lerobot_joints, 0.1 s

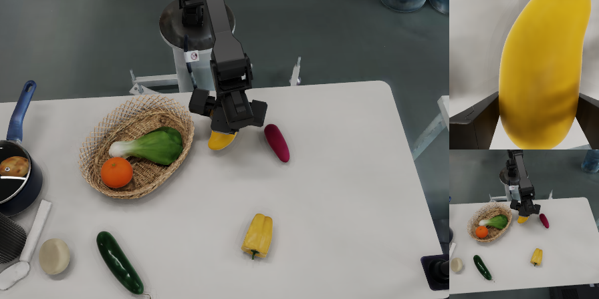R joints 15 126 102 -68 0 29, 400 108 43, -4 -1 -100, -23 -97 2, 60. Camera 962 103 964, -46 0 -89, 0 100 0
{"j1.pos": 15.1, "j2.pos": 125.9, "j3.pos": 101.9, "j4.pos": -67.8, "j5.pos": -0.1, "j6.pos": 28.5, "grip.pos": 70}

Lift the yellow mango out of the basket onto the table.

{"j1.pos": 15.1, "j2.pos": 126.0, "j3.pos": 100.9, "j4.pos": -66.8, "j5.pos": -0.1, "j6.pos": 28.4, "grip.pos": 63}
